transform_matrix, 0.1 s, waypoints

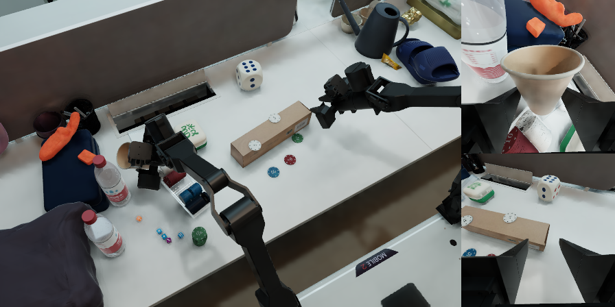R 461 -128 119, 69 32 -65, 42 -91 0, 51. L 559 438 93, 60 44 -67, 78 -52 36, 61. Camera -59 472 981, 48 -26 -84, -48 -88 0
right matrix: 0.592 0.419 0.688 0.461 0.272 -0.908 0.318 -0.128 0.758 -0.001 -0.652 0.119; gripper: 0.051
left matrix: 0.186 0.779 0.599 0.559 0.731 -0.517 0.445 0.438 0.656 0.356 -0.666 0.093; gripper: 0.061

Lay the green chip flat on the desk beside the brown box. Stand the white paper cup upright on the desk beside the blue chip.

right matrix: 0.581 0.420 0.697 0.461 0.273 -0.908 0.319 -0.129 0.767 0.004 -0.642 0.118; gripper: 0.052
left matrix: 0.348 0.654 0.672 0.533 0.577 -0.714 0.397 0.409 0.739 0.249 -0.626 0.123; gripper: 0.059
